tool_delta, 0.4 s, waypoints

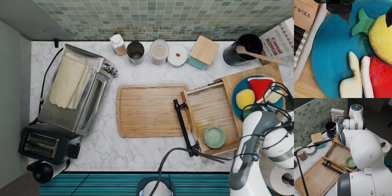R 487 835 -41, 15 99 9, -63 3 77, 54. Camera 1071, -1 100 4, 100 1 0

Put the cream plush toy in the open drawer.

R386483533497493499500
